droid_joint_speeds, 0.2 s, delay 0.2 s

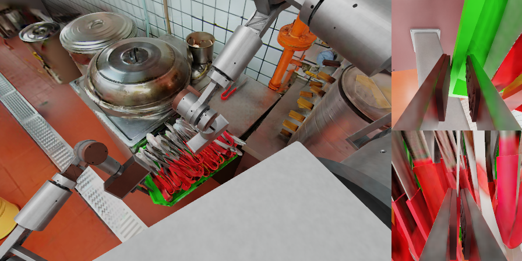R joints 7 90 -39 -104 74 68 99, 375 -271 109, 27 -23 -93, 14 -95 28, 3. L joints -116 -97 146 -75 -51 90 -64, 351 20 -3, -41 -38 -83, 18 -93 33, 13. Torso joints 140. Base. Head -30 56. Camera 53 -30 764, 50 -28 -82, -49 -87 0

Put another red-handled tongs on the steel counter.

[0.25, -0.06, 0.13, -0.15, 0.21, 0.07, -0.07, 1.00, 0.00, 0.00, 0.00, 0.00, 0.00, 0.00, 0.00, 1.00, 0.000, 0.000, 0.000, 0.00, 0.00, 0.00]
